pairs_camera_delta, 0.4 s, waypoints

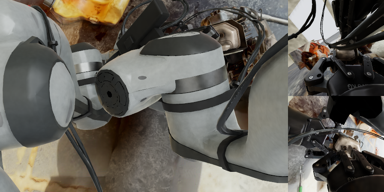R 133 -109 758, 52 -31 79, 58 -54 -60, 20. L 139 -118 793, 95 -24 -22, 28 94 18, 64. Camera 855, -28 -32 -90

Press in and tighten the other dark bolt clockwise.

R: position x=+1 y=-2 z=+3 rotation rx=-0.2 ry=-0.1 rz=+0.0 grip=-19 | L: position x=+1 y=+2 z=+1 rotation rx=-0.1 ry=-0.2 rz=+0.2 grip=-40
